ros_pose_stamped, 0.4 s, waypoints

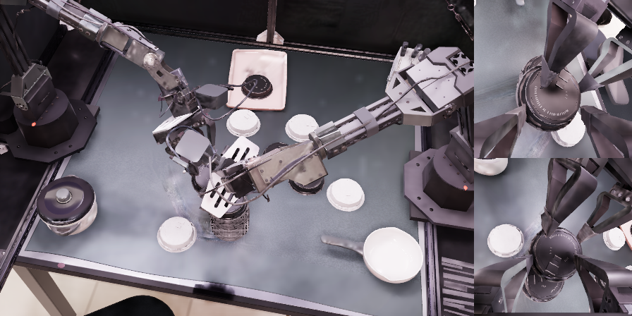R -162 28 155, 43 47 -77, 90 -32 30, 54. L -130 57 162, -44 -47 -76, -89 30 33, 54. Camera -718 -121 982, 59 11 -80, 18 -98 0
right_pose: {position: {x: -0.1615, y: 0.0280, z: 0.1552}, orientation: {x: -0.740, y: -0.582, z: -0.332, w: 0.055}}
right_gripper: {position: 0.0536}
left_pose: {position: {x: -0.1303, y: 0.0568, z: 0.1619}, orientation: {x: 0.588, y: -0.732, z: 0.049, w: 0.340}}
left_gripper: {position: 0.0536}

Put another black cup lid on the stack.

right_pose: {position: {x: -0.1718, y: -0.0075, z: 0.1305}, orientation: {x: -0.737, y: -0.585, z: -0.336, w: 0.054}}
left_pose: {position: {x: -0.1651, y: 0.0225, z: 0.1510}, orientation: {x: 0.579, y: -0.734, z: 0.059, w: 0.351}}
left_gripper: {position: 0.0532}
